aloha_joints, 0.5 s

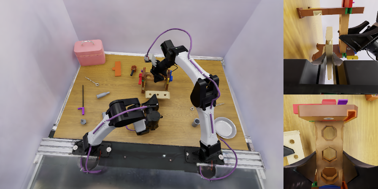R joints 26 132 128 -66 -31 -53, 430 -27 124, 4 60 -80, 100 -9 -2, 54. L joints -67 130 47 82 -79 -91, 313 -21 77, 98 19 0, 0 -1 100, 12. Camera -171 36 843, 54 2 -84, 6 -100 2
[-1.171, 2.266, 0.814, 1.427, -1.372, -1.592, 0.14, 0.446, 2.306, 2.236, -1.144, -0.545, -0.930, 0.62]

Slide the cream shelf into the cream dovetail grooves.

[-1.171, 2.266, 0.814, 1.427, -1.372, -1.592, 0.00, 0.406, 2.298, 2.334, -1.288, -0.636, -1.077, 0.15]
